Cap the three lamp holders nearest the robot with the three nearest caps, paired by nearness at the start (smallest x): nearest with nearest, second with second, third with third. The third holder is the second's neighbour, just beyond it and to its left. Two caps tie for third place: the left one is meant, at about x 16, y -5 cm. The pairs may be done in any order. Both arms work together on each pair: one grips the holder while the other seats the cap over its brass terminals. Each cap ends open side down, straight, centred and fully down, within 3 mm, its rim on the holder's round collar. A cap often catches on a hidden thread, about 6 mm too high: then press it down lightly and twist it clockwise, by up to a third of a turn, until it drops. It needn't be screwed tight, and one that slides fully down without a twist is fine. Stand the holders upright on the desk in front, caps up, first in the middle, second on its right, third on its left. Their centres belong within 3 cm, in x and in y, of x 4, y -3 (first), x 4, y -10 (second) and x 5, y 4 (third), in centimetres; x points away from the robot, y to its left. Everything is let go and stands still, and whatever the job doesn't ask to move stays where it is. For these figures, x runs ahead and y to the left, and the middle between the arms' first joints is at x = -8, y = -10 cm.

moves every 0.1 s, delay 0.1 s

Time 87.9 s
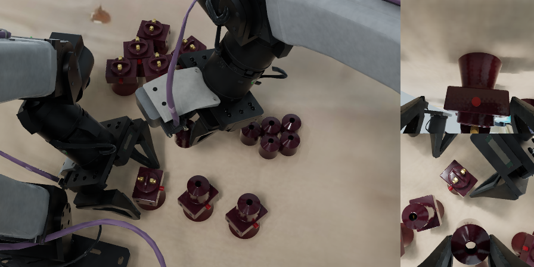C562 R497648328457589483449492585028 L484668316560576476527509596074

R485505485497489498490 L506497516506499485500
R489504485497491498490 L505497515507499488500
R492505487497494498490 L503498513507500492500
R494507487497496498490 L501499512508500496500
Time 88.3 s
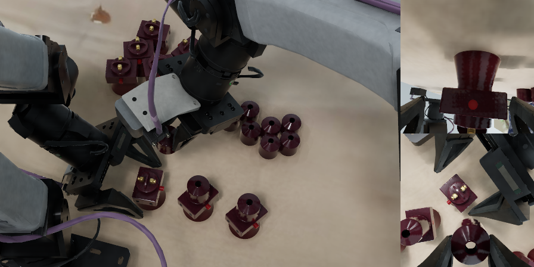C562 R491649326459589479440492580028 L485668316569568476526507596074

R494509488497498498490 L500501511507500498500
R493510489498498499490 L499502510507500500500
R493511490 L498502511507499500500
R496510491 L498501512507499500500
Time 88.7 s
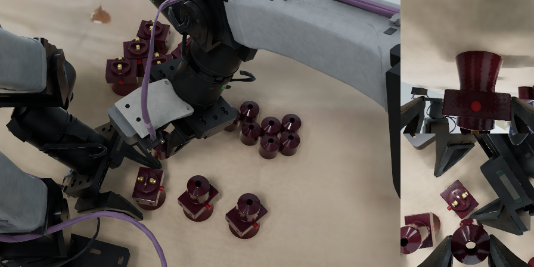C562 R489650325460589478438491578028 L485668315570567477526506596074

R498509491497500498490 L498501513507499500500
R500509490496500497490 L498501513507500500500
R501509489496500497490 L498501513507500501500
R501508489496500497490 L499500513506500501500
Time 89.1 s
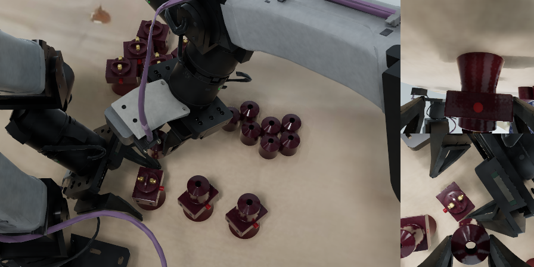C562 R488651325459589479438490578028 L484669315570567477526505596074

R501507490496500498490 L499500513506500501500
R501507490496500498490 L499501513506500501500
R501507490496500498490 L499501513506500501500
R501507490496500498490 L499501513506500501500
R501507490496500497490 L499501513506499501500
R501507490497500497490 L498501513506499501500
R502507491497500498490 L498501513506499501500
R502506492497500498490 L499501512506500501500
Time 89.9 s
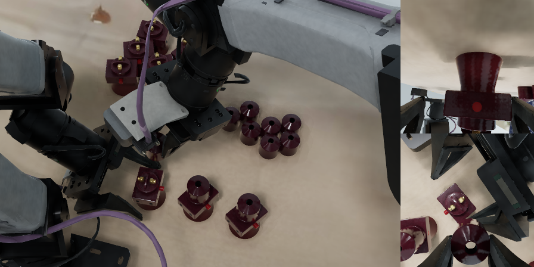C562 R488651325459589478438491578028 L484668315570567478526505596074

R503506492497501498490 L499501512506500501500
R502505493497501498490 L499501512506500501500
R502505493497501498490 L499501512506500501500
R502505493498500498490 L499501512506500501500
R502505493498500498490 L499501511505500501500
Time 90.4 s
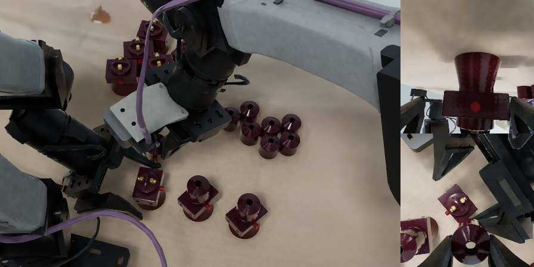C562 R488651325460589477438491578028 L484669316570568479526503596074

R502505493498500498490 L499500509503499500500
R502505493498500498490 L499499507
R502505493498500498490 L499499506
R502504494 L499499506
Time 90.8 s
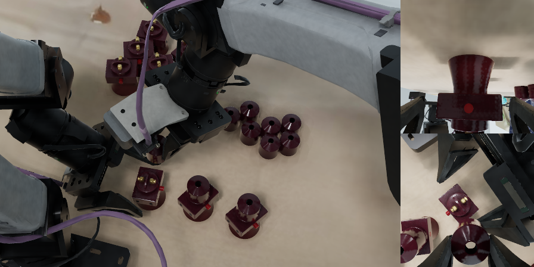C562 R488652324460589477438492578028 L484669317570569480526501597074

R501502496 L499499506
R501501498 L500499506
L500499506
L499499506
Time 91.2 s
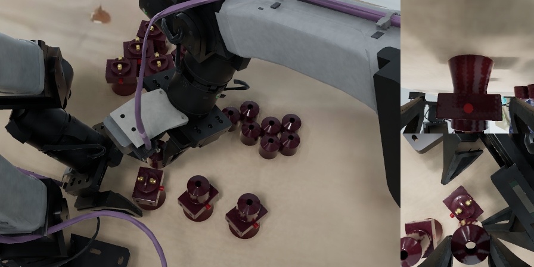C562 R489653323461589476438494578028 L484669317570569480526501597074

L500500504499500500490
L501501501496501500490
L501501502496501500460
L501500503498501500460
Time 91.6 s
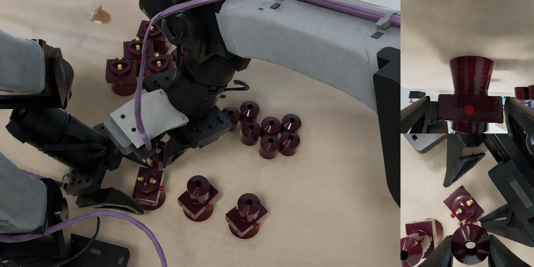C562 R489653323461589476438494578028 L484669317570568479526503597057

L500499504500500500460
L500499504500500500460
L500499504500500500460
L500499504500500500460
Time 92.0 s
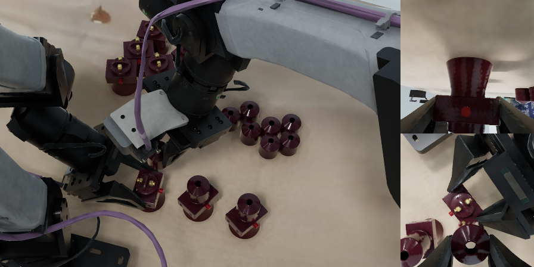C562 R489653323461589476438494578028 L484669317570568478526504596047

L498502504500501501490
L497504504501501503490
L495506504502502505490
L494508504503502505490
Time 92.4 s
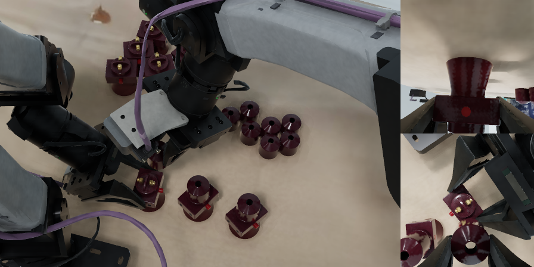C562 R489653323461589476438494578028 L484669317570568477526505596047

L494507504503502505490
L495507504503502504490
L495507504503502504490
L495507504503502504490
L495507504503502504490
L495507504503502504490
L495507504503501504490
L495506504503501504490
R497501496500499500490 L495506504503501504490
R493502492499497499490 L495507504503502504490
R489504489499495499490 L495507504503502504490
R488505489499495499490 L495507504503501504490
R489510493498496499490 L495507504503501504490
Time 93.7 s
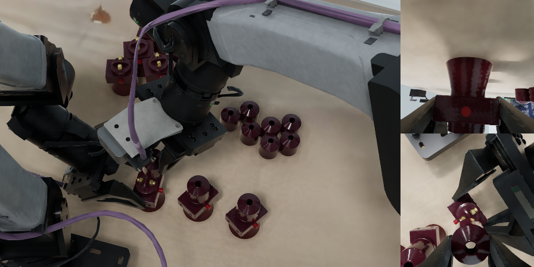C562 R487653319463589474435495576028 L484669317570568477526505596047

R491514497498497498490 L495506504503501504490
R493511501 L495506504503502504490
R494510504499499499490 L495507504503502504490
R496510504498500498490 L495507504503501504490
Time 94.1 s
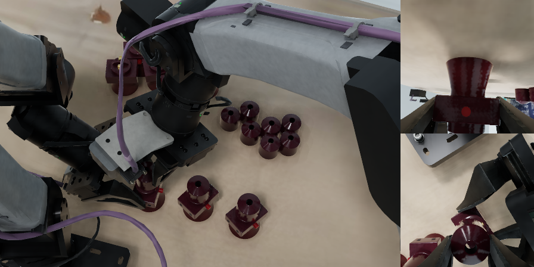C562 R485656317465589471432498574028 L484669317570568477526505596047

R496513504498500498490 L495507504503501504490
R498514503498500498490 L495506504503501504490
R499514501 L495506504503501504490
R499513501 L495506504503501504490
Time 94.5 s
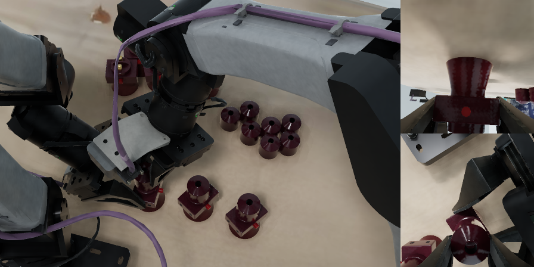C562 R484658318466589470432499574028 L484669317570568477526505596047

R499513501 L495507504503502504490
R499513501 L495506504503501504490
R499512501 L495507504503501504490
R499512501 L495506504503501504490
R499512501 L495506504503501504490
R499512501 L495506504503501504490
R499512501 L495507504503501504490
R499512501 L495507504503501504490
R500512501 L495506504503501504490
R499512501499508498490 L495506504503501504490
R499512501499516498490 L495506504503501504490
R500512500499523498490 L495506504502501504490
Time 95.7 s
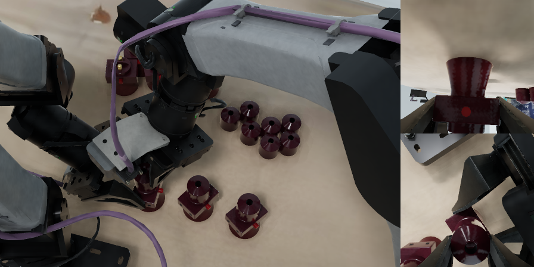C562 R484659318465589470435500576028 L484669317570568477527505596047

R500512501499526498490 L495506504502501504490
R499512502499528498490 L495506504502501504490
R499512501499529498490 L495506504502501504490
R499512501499530497490 L495506504502501504490
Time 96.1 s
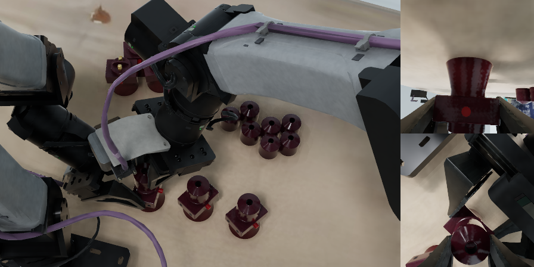C562 R484659318457588481458499591028 L484669317570568477527505596047

R499512501499530497490 L495506504502501504490
R499512502499530497490 L495506504502501504490
R500512501498530497490 L495506504502501504490
R500512501498531497490 L495506504502501504490
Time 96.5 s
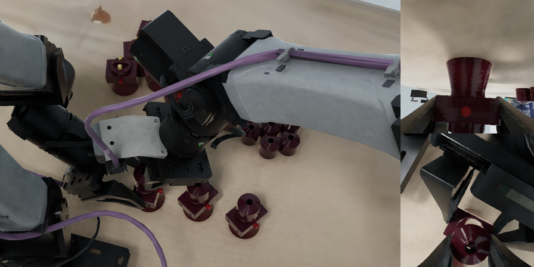C562 R484659318454588491481500598028 L484669317570568477527505596047

R500511501498531497490 L495506504502501504490
R500511501498531497490 L495506504502501504490
R501511501498531498490 L495506504502500504490
R501511501498531498490 L495506504502500504490
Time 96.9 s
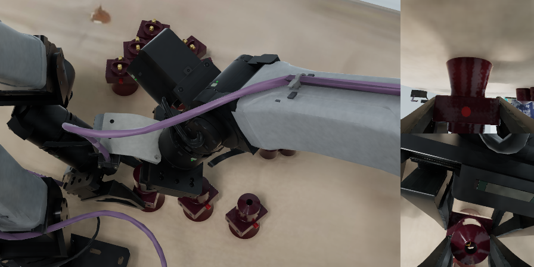C562 R484659317454589504509500600028 L484670317570568477527505596047

R501511501498531498490 L495506504502501504490
R501512501498532498490 L496506504502501504490
R501512501499532499490 L496506504502501504490
R501512501499531499490 L495506504502500504490
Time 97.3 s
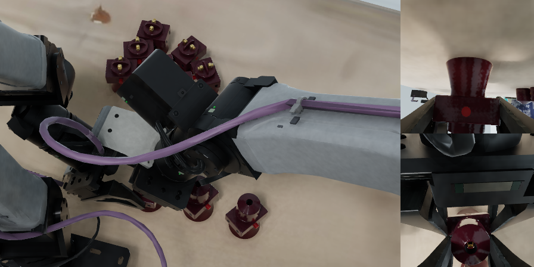C562 R484659317458589516536500593028 L484670317570568477527505596047

R502511502499531499490 L495506504502500504490
R502510502499531500490 L495506504502500504490
R502510501499531500490 L496506504502501504490
R502509502499530500490 L496506504502501504490
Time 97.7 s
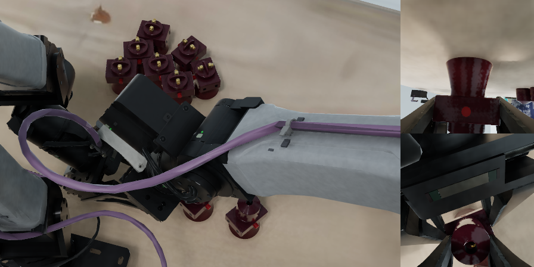C562 R484660317466589530564499577028 L484670317570568477527505596047

R502508502498530500490 L495506504502500504490
R502507502498530500490 L495506504502500504490
R502507502498531500490 L495506504502500504490
R502506502499531500490 L496506504502501504490
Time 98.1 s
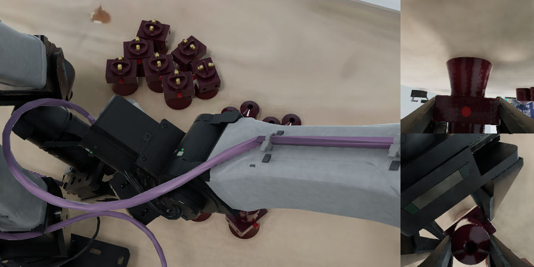C562 R483660317474589537581499559028 L484669317570568477527505596047

R502506502499531500490 L496506504502501504490
R502506502499523500490 L495506504502500504490
R502506502499515500490 L495506504502500504490
R502506502499508500490 L495506504502500504490
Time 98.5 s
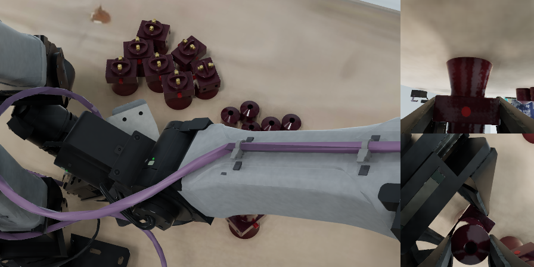C562 R483660317484589542593499537028 L484669317570568477527505596047

R502506501499504499490 L496506504502501504490
R501506501499502499490 L496506504502501504490
R501506501 L495506504502500504490
R501506501 L495506504502500504490
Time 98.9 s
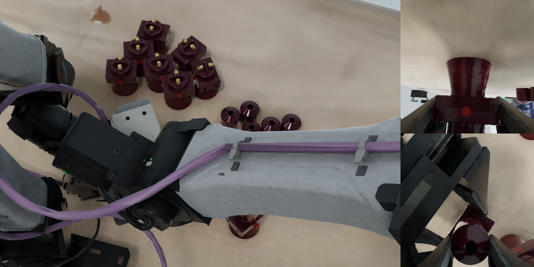C562 R483660317485589543594500533028 L484669317570568477527505596047

R501506501 L495506504502500504490
R500503501499501499517 L496506504502501504490
R499500501500500500517 L496506504502501504490
R500494501501500502516 L498503502501500502490
R494487499501499506500 L500499500500499500490
R496474498502499510500 L500499500501499500528
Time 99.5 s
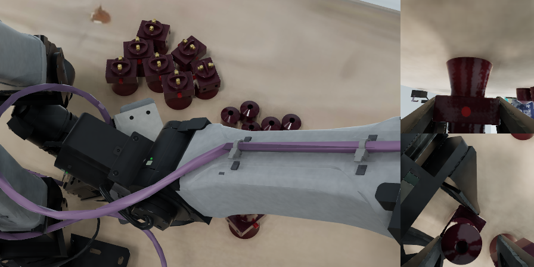C562 R485661318488589544595497532044 L484669317570568477528504596047

R499461498504499514500 L500499500501499500528
R502449505504500513500 L495498503504493500524
R504441515505500511500 L491496504504486499500
R510450526504500507500 L486494506510483499500
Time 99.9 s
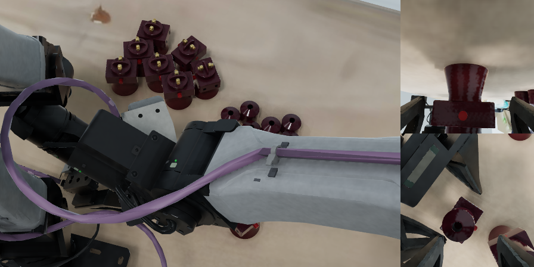C562 R487654316481588544594504533044 L482670318568571481526501597074

R517457534503500505500 L484493508514483500500
R519466534503499504500 L486483506507494500500
R516469530504498504500 L489474503498504498500
R506472520505497504500 L495477499493507497500
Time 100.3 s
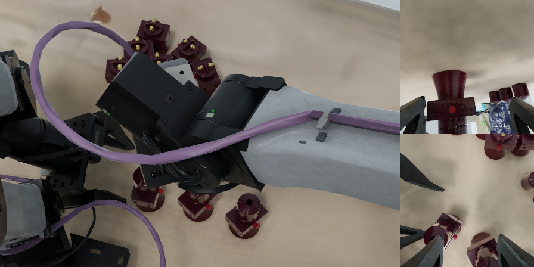C562 R494648324481588543595505530044 L476668323567574502511488599074

R498473513505497505500 L496476497491508496500
R494474510506497506500 L498476493491507497500
R493473510506498506500 L497475495490507496500
R493473510506499506500 L498477495491506497500
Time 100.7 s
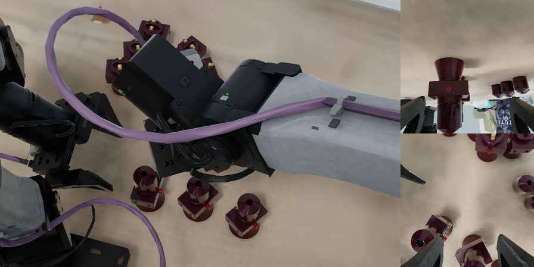C562 R496648326482589542595505532044 L473663325566575492519494598074

R494473510506499506500 L499480492491505496500
R494474511506500506500 L501482491492504496500
R494474511506500506500 L501483493493503496500
R493474511507500507500 L501483494493502496500
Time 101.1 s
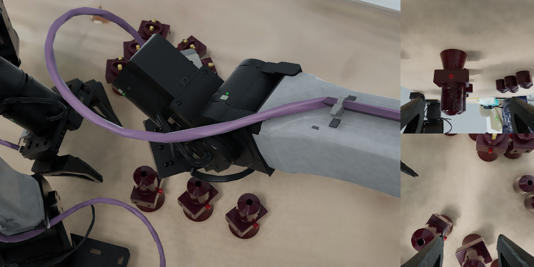C562 R496647325482589541595504532044 L471659326565574484525498597074

R493474511507500507500 L501483495493502497500
R493474511507500507500 L501483495493502497500
R494474511507500507500 L502486495494501496500
R494474511507500507500 L503489494495500496500
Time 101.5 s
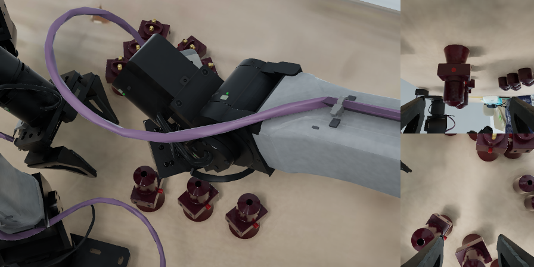C562 R496647325481589541594505532044 L470656326564574480528501596074

R493476510506500506500 L504491493495499496500
R494481510505500505500 L504491494496499496500
R494483509505500504500 L504492495496499496500
R495484509504500504500 L505492495497498496500
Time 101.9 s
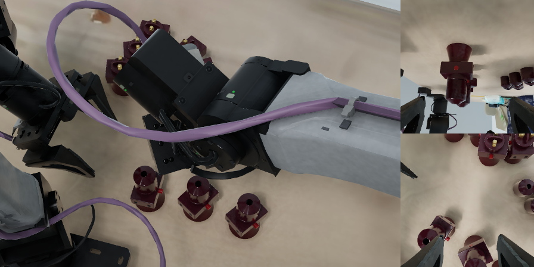C562 R495645326479588543594506533044 L470656326564574479529502596074

R495484509504500504500 L505492496497498496500
R495484509504500504500 L505492496497498496500
R495484509504500504500 L505492496497498496500
R495484509504500504500 L505492496497498496500
R496486507504500503500 L504492496497498496500
R497490505503500503500 L504492497497498496500
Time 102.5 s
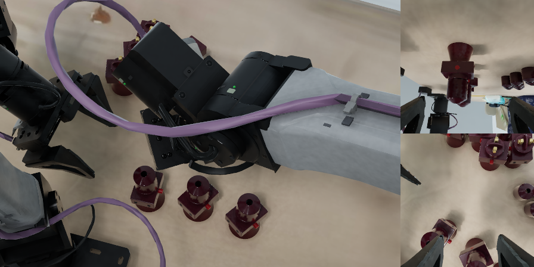C562 R494643327478587544594507533044 L470655325564574478530503595074

R499494503 L504493498498498497500
R499496502 L504494500499499497500
R500497502 L503495501500499497500
R499497501 L503495501500499497500
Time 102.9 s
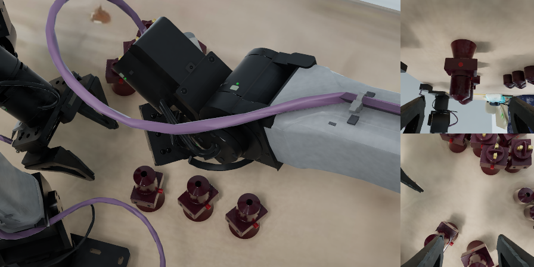C562 R494642328477586545594508533044 L470655324564573477529505595074

R499497501 L503495501500499497500
R499497501 L503495501500498497500
R499497501 L503495501500498497500
R499497501 L503495501499498497500
R500498501 L504495501500499497500
L504495501499499497500
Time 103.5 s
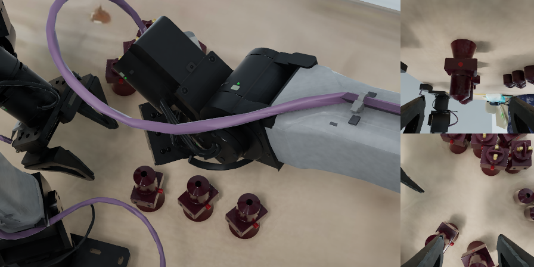C562 R494641328476586546594508533044 L470655324564573477529505596074

L504495501500499497500
L504495501
L504495501
L503495501
L503495501
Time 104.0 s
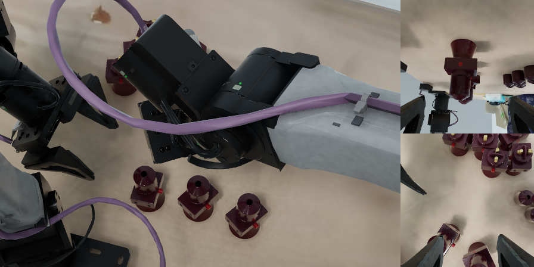C562 R494641328476585546594509533044 L470655324565573477529504596074

R501502500 L503496501
R501502500 L503497501
R501502500 L502497501
R501502500 L502497501
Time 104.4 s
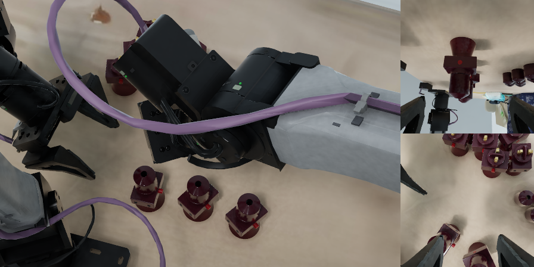C562 R494641328476585546594509533044 L471654324565572477529504596074

R501502500 L502497500
L502497501
R501502500 L502497501
L502497501
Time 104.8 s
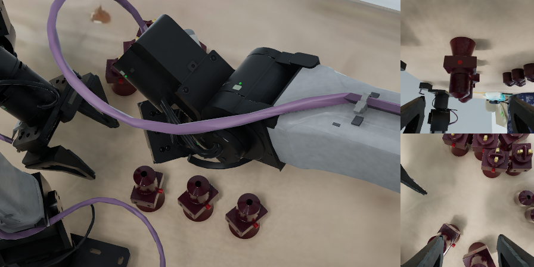C562 R494641328476585546594509533044 L471654324565572477529504596074

L502497500
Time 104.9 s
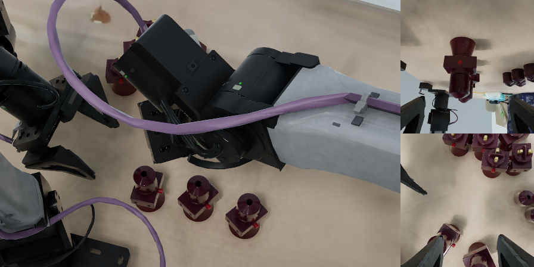C562 R494641328476585546594509533044 L471654324565572477529504596074

done
